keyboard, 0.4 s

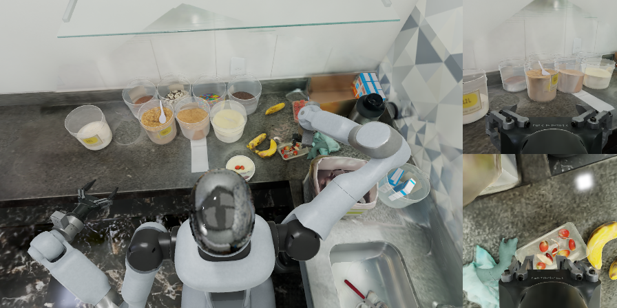R 328 1137 706, 4 99 16, -98 1 20, 37. L -497 1019 460, 33 26 91, 94 1 -34, 102. Camera 1390, 0 86 51, 100 0 0

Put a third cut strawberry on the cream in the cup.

R> d1 f46 w6 x9
